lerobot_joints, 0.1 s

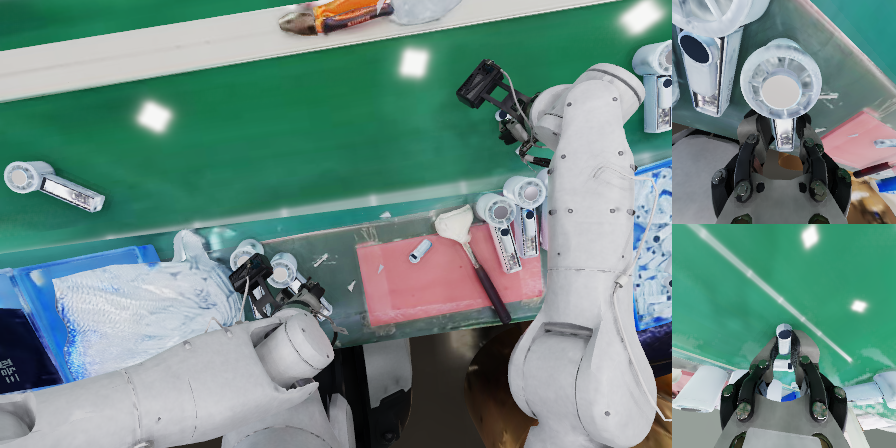R joints -22 -59 32 -20 -56 -51 54, 506 -461 8, 3 -1 -100, 71 -71 3, 16. L joints -7 -100 40 -91 -144 30 39, 238 -49 35, 0 1 -100, 57 -82 -1, 31. Camera 506 -143 759, -20 2 -98, -12 -99 0
{"right_j1.pos": -22.4, "right_j2.pos": -59.5, "right_j3.pos": 32.1, "right_j4.pos": -19.9, "right_j5.pos": -56.0, "right_j6.pos": -51.0, "right_j7.pos": 53.6, "right_grip.pos": 13, "left_j1.pos": -6.8, "left_j2.pos": -100.4, "left_j3.pos": 40.5, "left_j4.pos": -91.3, "left_j5.pos": -144.4, "left_j6.pos": 29.6, "left_j7.pos": 39.1, "left_grip.pos": 26}

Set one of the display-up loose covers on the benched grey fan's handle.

{"right_j1.pos": -24.3, "right_j2.pos": -54.4, "right_j3.pos": 35.4, "right_j4.pos": -31.3, "right_j5.pos": -49.9, "right_j6.pos": -49.0, "right_j7.pos": 63.3, "right_grip.pos": 7, "left_j1.pos": -6.8, "left_j2.pos": -100.4, "left_j3.pos": 40.4, "left_j4.pos": -91.3, "left_j5.pos": -144.4, "left_j6.pos": 29.6, "left_j7.pos": 39.1, "left_grip.pos": 40}
